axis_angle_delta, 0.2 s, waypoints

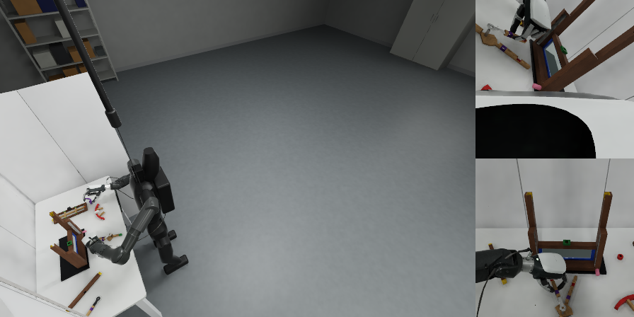R 403 -262 165, 54 80 -26, 67 -21 71, 43, tips -61 121 175, -55 186 167, -41 122 106, -58 127 97, -85 124 93. L 420 51 42, -12 -5 -99, 33 -94 1, 11, tips -6 137 182, -6 168 178, 5 124 115, 24 130 113, 45 130 116. Camera -29 1224 1692, -37 -59 -72, -84 53 0

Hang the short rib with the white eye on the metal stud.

right position: 0.0 0.0 0.0; gripper: 5.0; thumb: 0.0 0.0 0.0; index: 0.0 0.0 0.0
left position: -0.2 0.0 -0.5; rotation: 0.01 -0.75 -0.66 0.8; gripper: 0.0; thumb: 0.0 -0.1 0.0
